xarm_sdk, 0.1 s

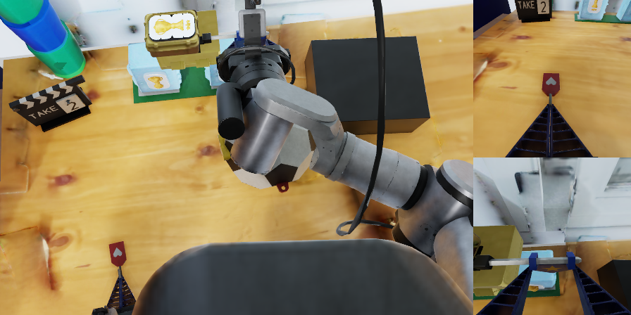R 554 -39 170, 83 4 -55, 5 -100 1, 59. L 129 232 13, 89 19 -40, 21 -98 0, 3. Camera 139 2 888, 26 -1 -97, -4 -100 0
right.set_servo_cartesian([553.6, -39.4, 170.0, 179.0, -56.4, 3.9])
right.set_gripper_position(486)
left.set_servo_cartesian([128.7, 231.7, 12.7, -179.7, -66.2, 12.0])
left.set_gripper_position(26)

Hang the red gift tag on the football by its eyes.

right.set_servo_cartesian([553.7, -39.9, 168.1, 179.0, -56.5, 4.0])
right.set_gripper_position(595)
left.set_servo_cartesian([140.6, 226.2, 37.0, -180.0, -66.4, 11.2])
left.set_gripper_position(0)
